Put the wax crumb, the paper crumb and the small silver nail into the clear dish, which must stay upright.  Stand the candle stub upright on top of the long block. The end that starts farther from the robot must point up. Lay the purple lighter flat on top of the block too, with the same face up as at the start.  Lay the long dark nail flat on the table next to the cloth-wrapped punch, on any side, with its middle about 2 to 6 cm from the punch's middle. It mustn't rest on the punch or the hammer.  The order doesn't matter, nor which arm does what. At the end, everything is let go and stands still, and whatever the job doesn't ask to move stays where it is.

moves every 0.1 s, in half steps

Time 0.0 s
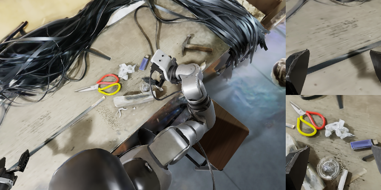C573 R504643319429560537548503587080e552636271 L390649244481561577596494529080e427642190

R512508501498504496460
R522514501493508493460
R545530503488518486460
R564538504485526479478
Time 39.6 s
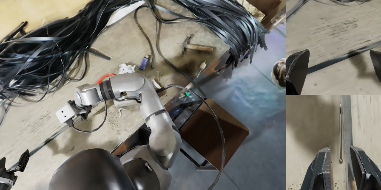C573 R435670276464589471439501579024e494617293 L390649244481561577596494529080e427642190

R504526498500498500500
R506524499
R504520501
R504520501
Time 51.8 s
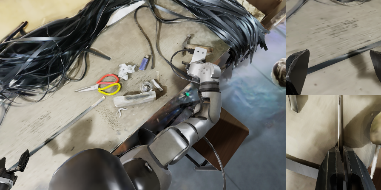C573 R557677336514589544595500469005e553630274 L390649244481561577596494529080e427642190

hold
R502502497
R505502496
R506504495
R509504494
R508504496
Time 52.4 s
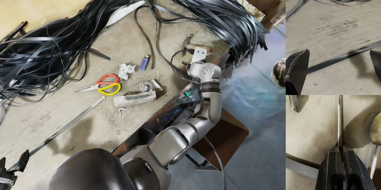C573 R557677336513589544595501470005e553630274 L390649244481561577596494529080e427642190

R508502496
R506504495498504499514
R506504495498504499511
R505504496499502502507
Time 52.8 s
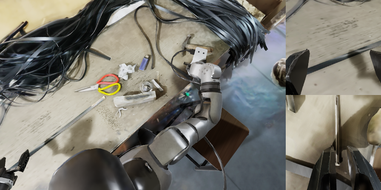C573 R558677336514589544595500469015e553630274 L390649244481561577596494529080e427642190

R502504497
R502504497
R502504497
R501488496
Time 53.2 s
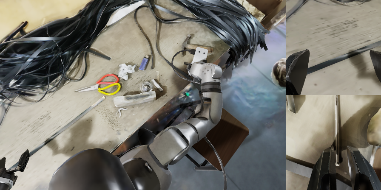C573 R558677335513589544595501469015e553630274 L390649244481561577596494529080e427642190

R501472496
R476450502500502500500
R447430518
R424446524508500503521
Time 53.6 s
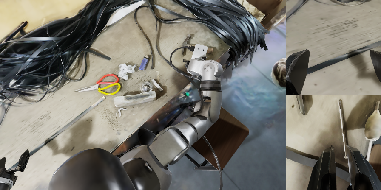C573 R555670335516589542594498467020e552630276 L390649244481561577596494529080e427642190

R417470519503500502521e454534529
R412484520504502501511e446540530
R441488514
R446488513
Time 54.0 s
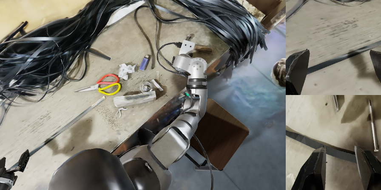C573 R542668338517589542594498466036e544636280 L390649244481561577596494529080e427642190

R431490517
R410490521505500504500
R435492515
R435490515
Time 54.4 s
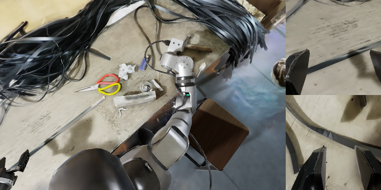C573 R531668340517589542594499465036e537638283 L390649244481561577596494529080e427642190

R427490519506502499500e463502520
R412490523506502499500
R437490516
R441492514
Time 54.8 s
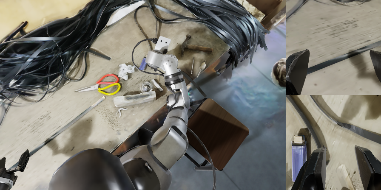C573 R519668342519588543593498463036e532638286 L390649244481561577596494529080e427642190

R442490515504502501500
R438490514
R447492511
R456492510
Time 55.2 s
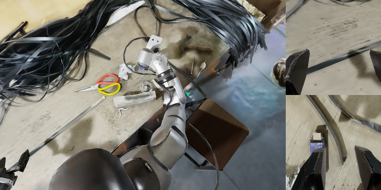C573 R511668344519588543593498463036e528636289 L390649244481561577596494529080e427642190

R463492510
R470490510
R471490509
R470488510
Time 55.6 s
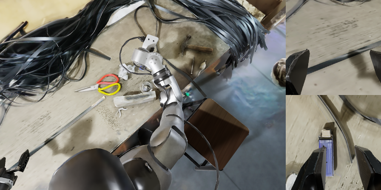C573 R508668344519588543593498462036e526636290 L390649244481561577596494529080e427642190

R470488510506500502500
R470486510506500502500
R474486508
R481486509
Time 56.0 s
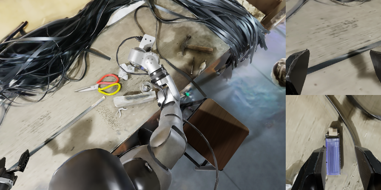C573 R505668345520588543592498462036e523636290 L390649244481561577596494529080e427642190

R484486508
R484486508505498504500
R484484508505498504500
R485484507505498504500
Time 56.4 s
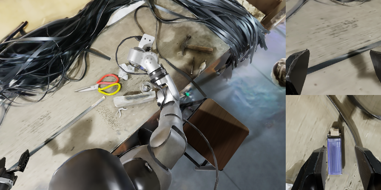C573 R504668345520588544592498462036e523635291 L390649244481561577596494529080e427642190

R489490505
R493494503
R496494505
R498494503
